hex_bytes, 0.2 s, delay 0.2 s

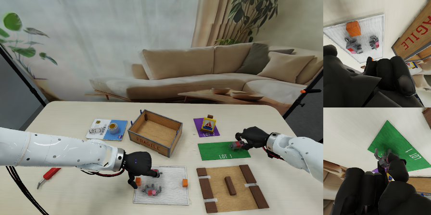R 398 653 403, -41 91 -2, 5 0 -100, 24, tips -4 -136 191, -4 -167 189, -20 -127 109, -5 -129 101, 11 -125 93. L -76 638 242, 16 95 -26, 87 0 50, 73, tips -49 89 193, -44 174 193, -33 122 110, -15 126 104, -3 128 97. Camera 704, -1 70 72, 100 1 0

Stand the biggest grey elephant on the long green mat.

8127FB8357F87FC814E9B800800800800800800800800800800800800800800800800800800800800800335800800800800800800800800800800800800800800800
